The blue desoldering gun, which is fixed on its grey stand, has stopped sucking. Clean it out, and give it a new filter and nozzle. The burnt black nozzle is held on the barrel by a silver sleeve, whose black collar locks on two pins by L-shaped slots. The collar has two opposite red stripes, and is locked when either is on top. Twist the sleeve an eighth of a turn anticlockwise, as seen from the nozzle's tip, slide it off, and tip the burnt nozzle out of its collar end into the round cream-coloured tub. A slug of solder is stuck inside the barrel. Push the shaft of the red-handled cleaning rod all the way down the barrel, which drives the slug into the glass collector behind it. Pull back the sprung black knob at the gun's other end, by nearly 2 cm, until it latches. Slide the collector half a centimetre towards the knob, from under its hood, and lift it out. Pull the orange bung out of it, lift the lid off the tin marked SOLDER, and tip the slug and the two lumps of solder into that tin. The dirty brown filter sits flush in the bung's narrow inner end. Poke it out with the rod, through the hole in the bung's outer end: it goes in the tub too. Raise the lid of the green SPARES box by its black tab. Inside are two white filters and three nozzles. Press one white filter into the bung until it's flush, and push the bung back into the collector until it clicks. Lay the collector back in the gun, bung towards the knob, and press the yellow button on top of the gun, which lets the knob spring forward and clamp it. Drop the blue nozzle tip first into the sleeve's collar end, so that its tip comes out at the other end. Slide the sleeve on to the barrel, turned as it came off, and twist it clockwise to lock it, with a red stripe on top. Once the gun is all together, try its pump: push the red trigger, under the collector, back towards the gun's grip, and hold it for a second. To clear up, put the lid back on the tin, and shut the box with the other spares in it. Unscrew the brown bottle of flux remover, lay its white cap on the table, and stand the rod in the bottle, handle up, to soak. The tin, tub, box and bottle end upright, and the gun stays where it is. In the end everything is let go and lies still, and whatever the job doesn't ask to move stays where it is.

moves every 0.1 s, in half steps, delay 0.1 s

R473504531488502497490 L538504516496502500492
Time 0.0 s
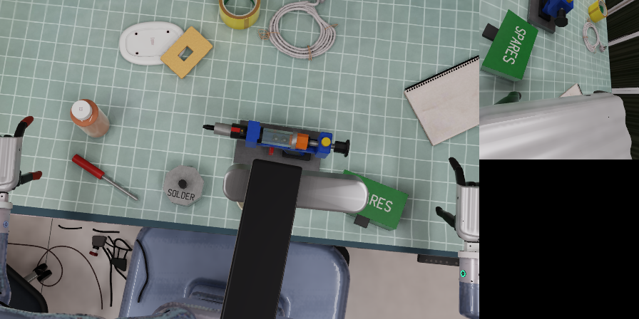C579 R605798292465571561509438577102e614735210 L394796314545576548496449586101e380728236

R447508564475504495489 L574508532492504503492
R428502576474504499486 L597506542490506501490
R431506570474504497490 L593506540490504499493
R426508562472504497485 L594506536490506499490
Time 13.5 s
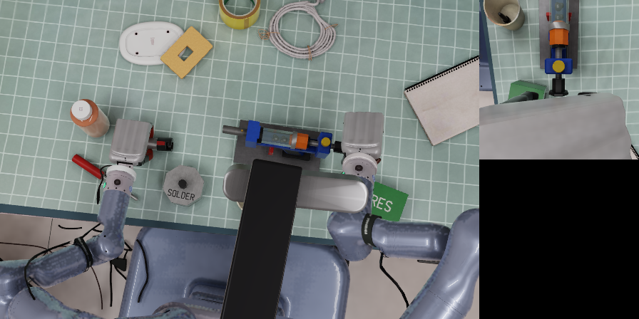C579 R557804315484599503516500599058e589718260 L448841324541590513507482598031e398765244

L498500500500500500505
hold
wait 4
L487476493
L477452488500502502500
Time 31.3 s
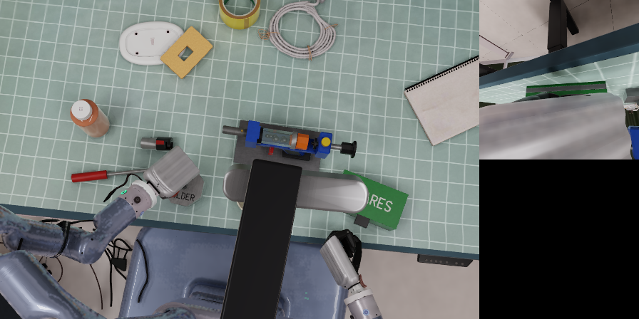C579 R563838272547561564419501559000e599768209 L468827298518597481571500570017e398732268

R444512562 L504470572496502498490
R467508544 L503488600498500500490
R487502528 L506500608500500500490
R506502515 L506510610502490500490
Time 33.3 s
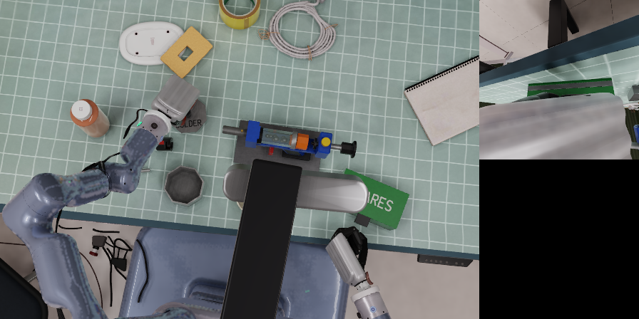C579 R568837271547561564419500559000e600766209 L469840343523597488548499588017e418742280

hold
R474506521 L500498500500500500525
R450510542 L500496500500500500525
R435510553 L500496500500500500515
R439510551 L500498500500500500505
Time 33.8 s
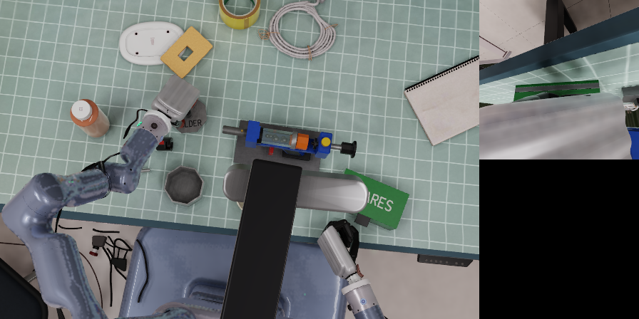C579 R562839277547561564419501559000e598768211 L469840342523597488548500588032e418742280

R468506538
R495502525
R514502515
R519500510
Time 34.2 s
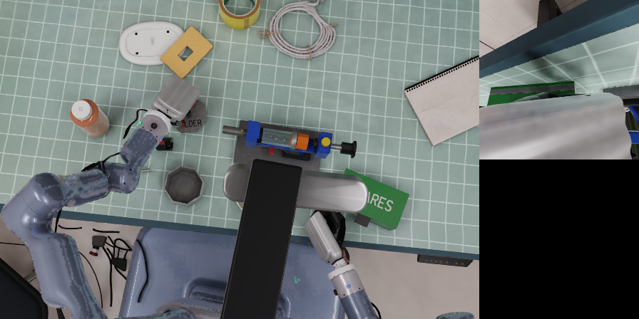C579 R557840283546561564419500559000e596770215 L469839342523597488548500588033e418742280

R519500510
R517500510
R511498507
R506498503
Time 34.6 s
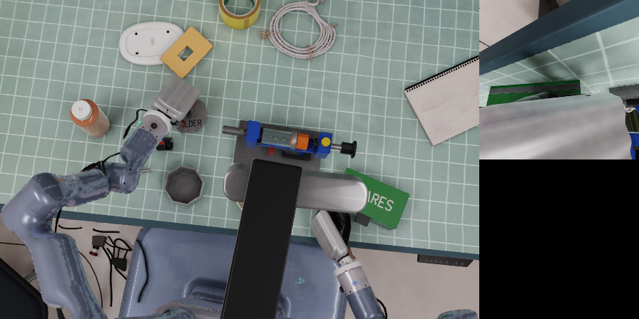C579 R559840285546562564419500558000e597769216 L469839342523597488548500588033e418742280

R517496486
R527492469
R535490466
R533490474
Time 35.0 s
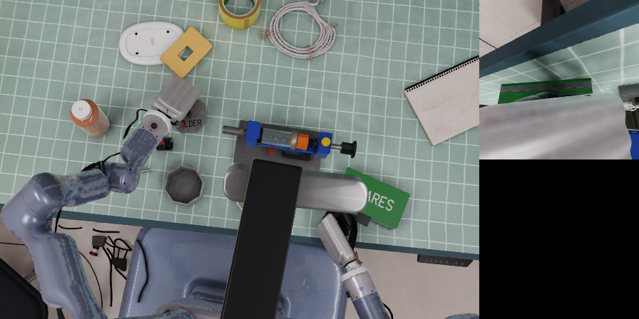C579 R563839281546561564419500559000e599768214 L469839342523597488548500588033e418742280

R530490483
R527492485
R515496492
R506500497
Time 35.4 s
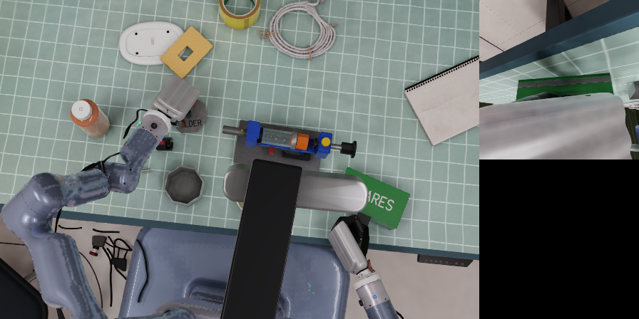C579 R569837278546561564419500559000e601765212 L469839342523597488548500588033e418742280

hold
hold
R501482508 L498466502
R502462518 L494432503
R507454527 L516418496508496495505
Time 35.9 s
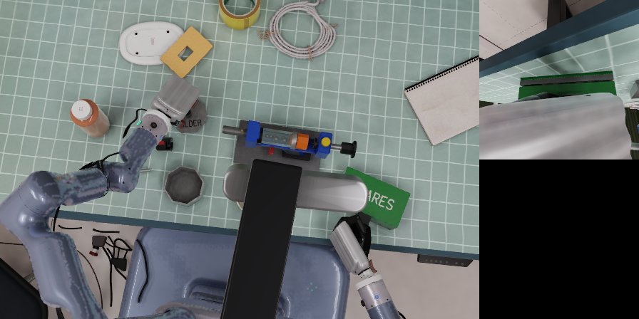C579 R570835278546561564419500559000e603763213 L469835342523597487548500588033e418738281

R509456529 L538422480511494493505
R514460533 L560426463509494489507
R516462536 L563424465511492489506
R516466540 L563428465513492491507
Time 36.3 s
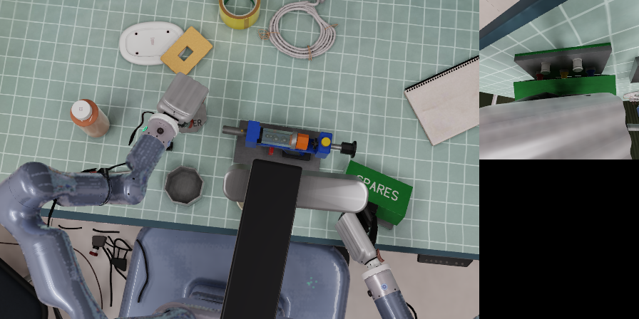C579 R572827284546561564419500559000e607755217 L477819338528596496544491589037e419728283

R516470540 L561434465511492491506
R517474542 L568436460513488493508
R519478546 L576436456518484496507
R519482548 L587456452514480500510
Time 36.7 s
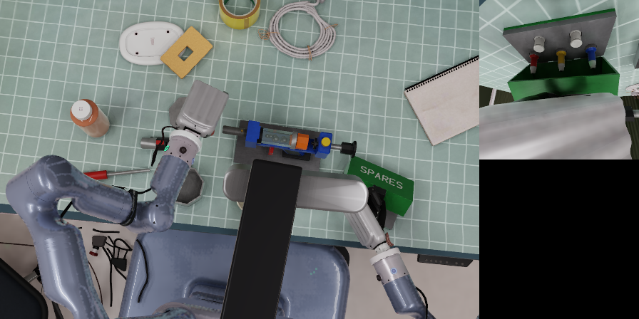C579 R576822292546562564419500559000e609749221 L490804331531595509536479591043e428728285

R519486548 L590474456511474505509
R521492548 L591496466495478509505
R522496550 L588514478481480510500
R519502546 L575516490479482506500
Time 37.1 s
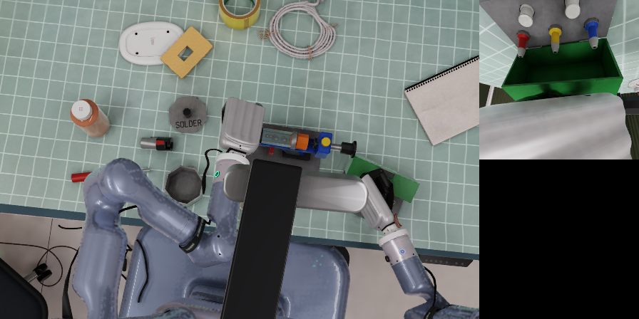C579 R580820302546562564419500559000e609746227 L509801324521597514521481596049e454736285

R517504542 L569518490478488504500
R514508533 L538512496486494502500
R511508529 L514504497
R504506516
